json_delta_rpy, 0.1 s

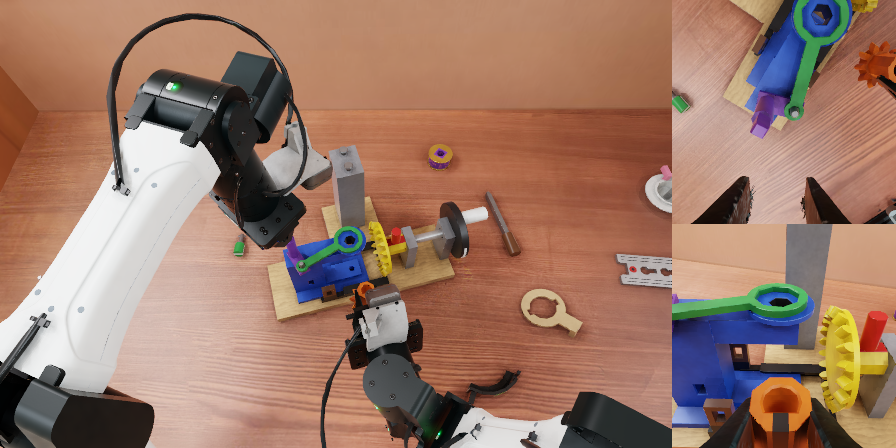R 288 14 125, 93 30 -23, 31 -95 0, 24. L 329 130 246, 9 -11 -99, -67 -74 3, 26. Camera 54 8 754, 49 8 -87, 5 -100 -6

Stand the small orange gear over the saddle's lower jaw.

{"right": {"position": {"x": 0.4, "y": 0.2, "z": -3.2}, "grip": 0.00}, "left": {"grip": 0.29}}
